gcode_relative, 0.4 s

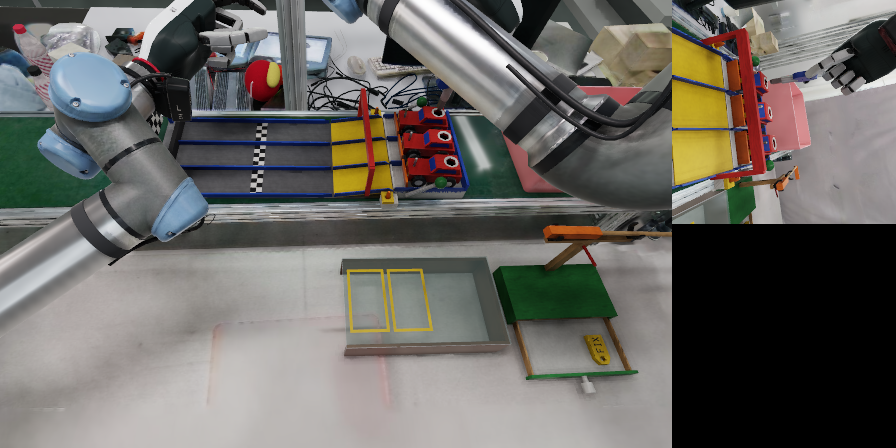R 790 -329 381, -10 20 -97, 5 -98 -21, 65, tips -19 101 199, -15 179 200, -17 126 121, -38 126 106, -58 118 91. L 811 42 466, 5 -99 15, 100 5 0, 53, tips 6 102 197, 3 169 198, 8 123 121, 30 123 107, 51 116 93. Camera 183 -26 823, 52 -8 -85, -7 -100 5

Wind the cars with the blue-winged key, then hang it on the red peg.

T1 G91 G1 X-44.7 Y-28.0 Z0.9 A-3.3 B5.3 C35.3 S18.8
T2 G91 G1 X0.0 Y0.0 Z0.0 A0.0 B0.0 C0.0 S58.5
